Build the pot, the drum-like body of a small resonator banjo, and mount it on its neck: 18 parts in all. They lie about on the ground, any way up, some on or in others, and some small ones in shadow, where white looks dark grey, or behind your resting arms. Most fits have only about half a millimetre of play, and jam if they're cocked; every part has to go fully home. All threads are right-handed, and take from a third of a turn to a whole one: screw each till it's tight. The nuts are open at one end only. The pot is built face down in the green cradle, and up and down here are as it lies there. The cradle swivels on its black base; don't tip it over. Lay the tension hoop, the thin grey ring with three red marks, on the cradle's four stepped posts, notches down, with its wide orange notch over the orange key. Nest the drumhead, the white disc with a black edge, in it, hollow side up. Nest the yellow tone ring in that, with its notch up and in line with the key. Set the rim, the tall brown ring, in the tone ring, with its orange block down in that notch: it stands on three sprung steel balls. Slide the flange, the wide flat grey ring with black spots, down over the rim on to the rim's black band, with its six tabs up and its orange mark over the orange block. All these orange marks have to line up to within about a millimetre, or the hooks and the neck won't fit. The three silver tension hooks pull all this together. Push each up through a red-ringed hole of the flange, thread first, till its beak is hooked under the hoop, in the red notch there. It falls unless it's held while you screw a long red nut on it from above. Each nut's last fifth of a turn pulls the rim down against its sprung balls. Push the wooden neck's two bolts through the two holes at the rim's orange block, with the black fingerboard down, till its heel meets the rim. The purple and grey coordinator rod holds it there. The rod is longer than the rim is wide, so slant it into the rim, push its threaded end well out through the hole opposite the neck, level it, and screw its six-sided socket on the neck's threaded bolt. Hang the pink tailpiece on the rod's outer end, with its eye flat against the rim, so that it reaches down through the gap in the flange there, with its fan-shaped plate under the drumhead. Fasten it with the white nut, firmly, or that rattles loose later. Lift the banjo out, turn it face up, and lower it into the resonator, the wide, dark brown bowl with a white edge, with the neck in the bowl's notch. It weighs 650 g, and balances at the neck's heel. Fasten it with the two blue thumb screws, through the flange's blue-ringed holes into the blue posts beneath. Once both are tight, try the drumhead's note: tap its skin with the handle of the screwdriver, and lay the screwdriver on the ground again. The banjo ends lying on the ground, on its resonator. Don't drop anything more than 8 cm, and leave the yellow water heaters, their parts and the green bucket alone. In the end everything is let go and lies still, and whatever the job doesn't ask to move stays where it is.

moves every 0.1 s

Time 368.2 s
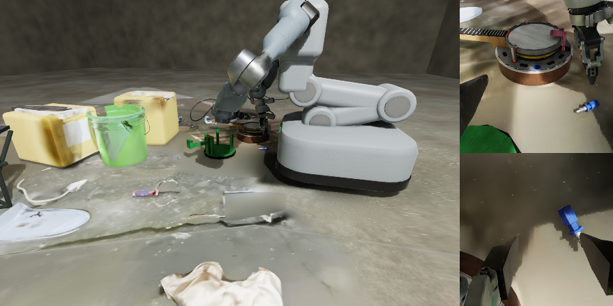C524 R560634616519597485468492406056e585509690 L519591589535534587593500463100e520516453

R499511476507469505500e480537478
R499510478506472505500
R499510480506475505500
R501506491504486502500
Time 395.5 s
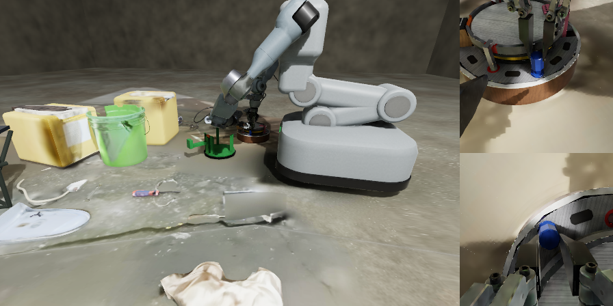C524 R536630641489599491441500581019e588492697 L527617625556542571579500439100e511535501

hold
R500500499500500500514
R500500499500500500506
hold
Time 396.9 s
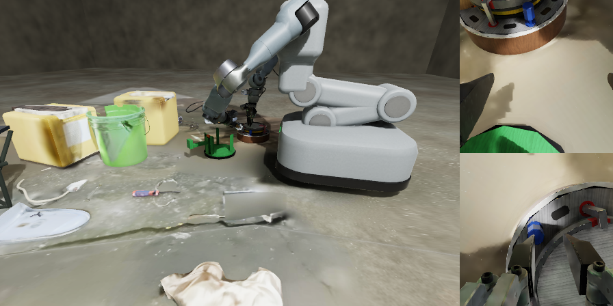C524 R532621643489599502461494592029e588492697 L514616604550560562573508433090e504524486

R476494504509526501511 L472493457494506512491
R476495505509527502506e472517493 L471493457493505513494e497480471
R484497514509527504500e480511495 L472493456493505513491e500482471
R489496524511525507500 L472491458495505512494
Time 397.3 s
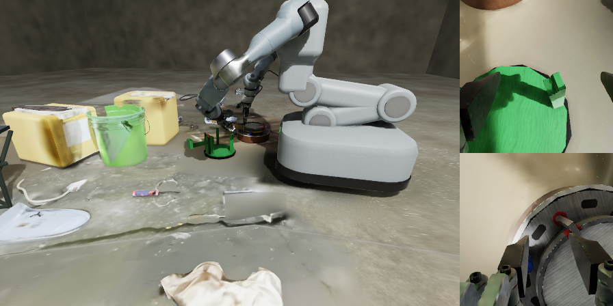C524 R524619647488597519500480598037e581498694 L503615585542575551566513426081e503515474

R503497534511523512500 L470492458495505512495
R512498538511521515500 L470495457494505512500
R524499545512518516500 L471498457493505512500
R527499545512516517500 L470500457493505513500
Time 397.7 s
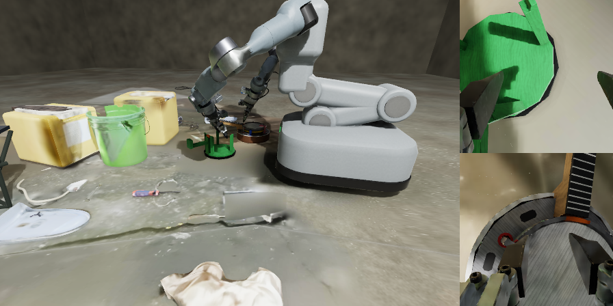C524 R527617664474588540535469589037e587499695 L490614567531586541558517420078e503507465

R531500547513516517500 L469503457493505513500
R530499547513516518500e523506498 L470506458493505512500e507492484
R530500548512516517500e521509496 L469508459494505512500e508495486
R531500550512517517500 L469509460494505512500
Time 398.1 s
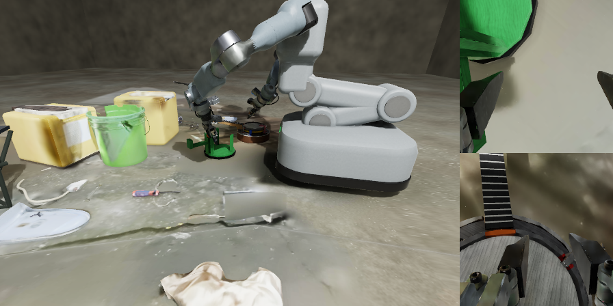C524 R536616683464570562563469572037e595501694 L477617549517594530549518415078e505503459

R525499547512515516500 L472508462494505511500
R523501541511513515500 L475507466495504509500
R520501536510511513500e517517491 L478507470495503508500
R520501533509510511500e521517490 L479507471495503508500
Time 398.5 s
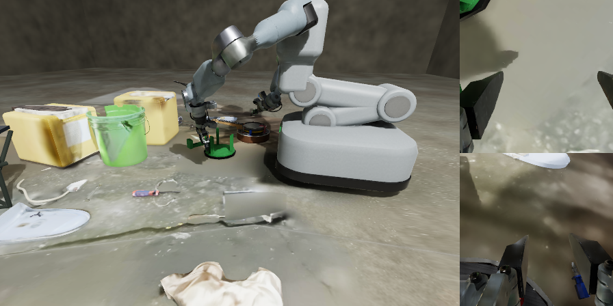C524 R543615698463554576579475557037e598505692 L468620536507597523542518411078e507500456

R519502527506508509500 L482506476496502507500
R516504521504506508500 L485505480497502505500
R514504518503505507500 L486505482497502505500
R517505518503505507500 L486504481497502505500e506502494
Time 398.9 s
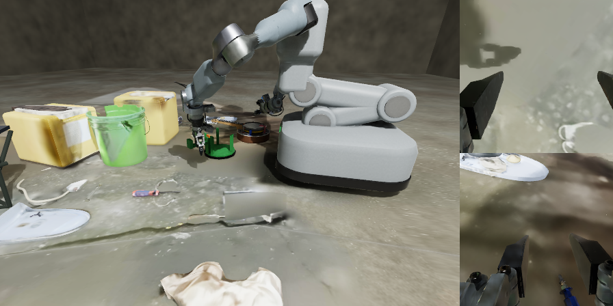C524 R549616707464543582587483547037e610511687 L461622527498599517536516408078e508499454

R520511514500501505500 L484505478497502506495e507502493
R524517508497499503500 L482507476497502507495
R529523503494496502500 L479508471496502508500
R529527499492493501500e544495479 L478509467495503508500
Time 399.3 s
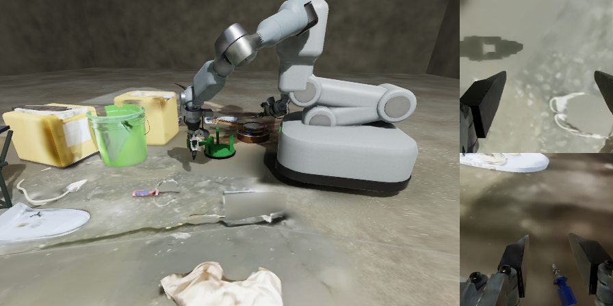C524 R556624708457547577585491552037e627513680 L453624517488598512531516406073e510499451

R535532495489490498500 L474510461493504510500
R535535490487487497500 L471511457493504511500
R528529490489487497500e520489493 L470512455493504512500
R524524493492490498500e520495489 L470513453493504512500
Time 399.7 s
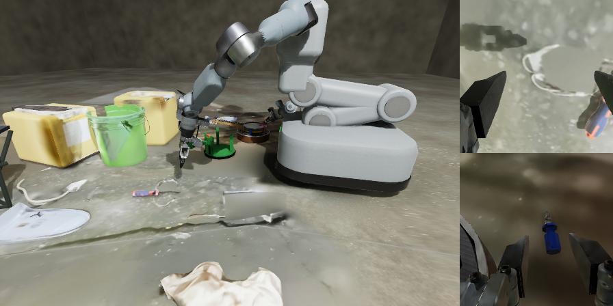C524 R567637703447560560574499567037e636508676 L440628501472596505522511403073e512498449

R514513498496496499500 L471513454493504511500
R507504502 L470512453492504511500e507508497
R499500501e512502489 L469512454493504512500e507510499
Re516503485 L471512456494503512500
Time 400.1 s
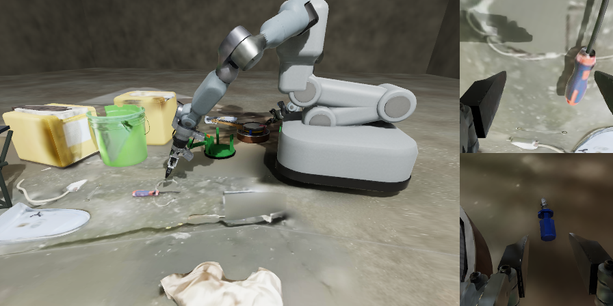C524 R569639703446562557573500569037e640509673 L427632484455589498514505401073e514501448

L476510461494502509500
R500499502 L481509469495502507500
Re508501492 L489505484497502504500
Re508501492 L498504492
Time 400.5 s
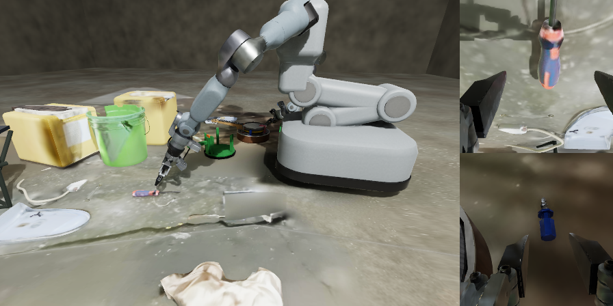C524 R569639703446562557573500569037e643509670 L421634473448585494511500401073e514503449

hold
hold
hold
hold
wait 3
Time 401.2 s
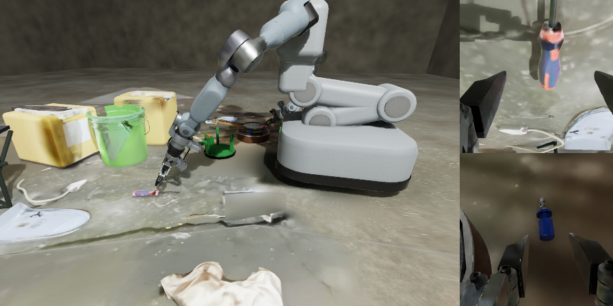C524 R569639704446562557573500568037e644510669 L421634473448585494510500401073e514503450

R496510505500497500500 L495512498500500501478
R492520510501495500500 L489525496500500501478
R490522514501497500500e499524481 L487531493500499501481
R490520513e500524479 L486528490499498501493
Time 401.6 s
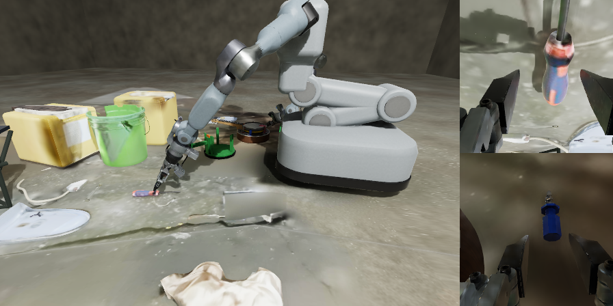C524 R566646706443562554569500573037e643516665 L417644474447585496510501400050e512510456

R492514514 L487521490
R492510513 L488516493
R495505506501499501463 L493508494500499500460
R498502502500499500463e501504494 L497502495500499500460
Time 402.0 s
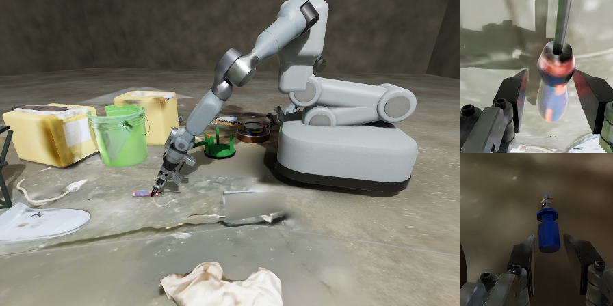C524 R564650710442561555569500573022e642521662 L414649472447585495510500401032e510515463

R500501500500500500473e503502495 L499499497500499500461
R501500500500501500484 L499499499500500500474
R501500499500501500484 L499499499500500501474
R500501499500500500484 L499499499500500501474
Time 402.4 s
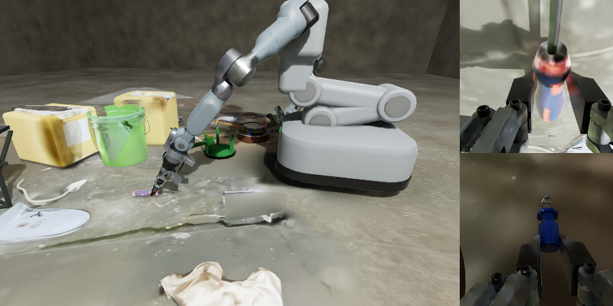C524 R564650710443561555569500572017e643520661 L414649472447584495511500401026e510515463

R500495499 L499493499
R500489499 L499487499
R500482500 L498480500
R499478500e514486499 L498477502
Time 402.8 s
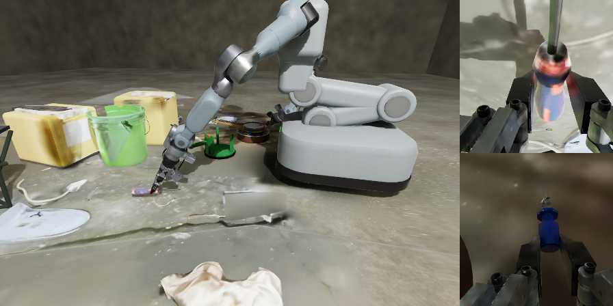C524 R564645709442561554568499573017e645517663 L414645471447584494511500401026e510511459

R499476499e516484497 L498474503
R499473500 L498472503
R498482500 L497482504
R498493500 L497492504
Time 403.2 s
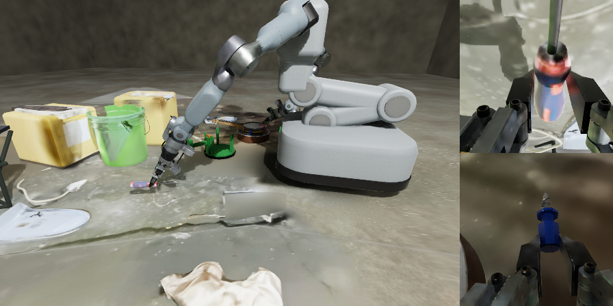C524 R564637709442561554568500573017e649511663 L414637471447584494511500401026e511506454

L499498503
L499498501
L498498501
L498498500
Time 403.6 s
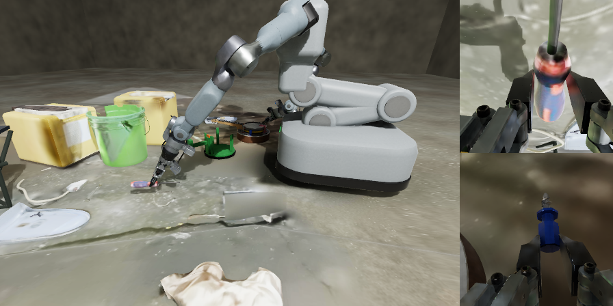C524 R564638709442561554569500573017e649511663 L414637471447584495510500401026e511506454

L498498500
L498498500
L498498500
L498498500
L498498500
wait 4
R502499501504493495490 L509495511502500498490
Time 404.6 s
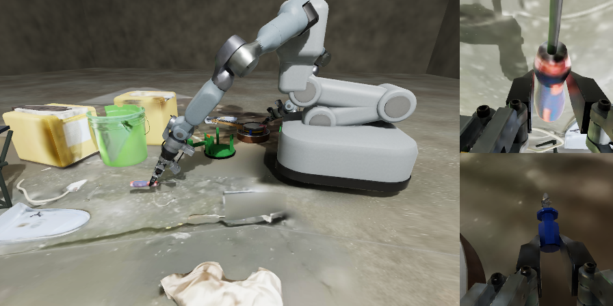C524 R564637709442561554567498574018e648510664 L415636472447584495511500401026e512505453

R504498502508486490490 L518490521504500496490
R507497503512478485490 L527484536507500494490
R510498503515474482490 L532481544508500493490
R512498504517472481490e491479521 L534480548509501492490
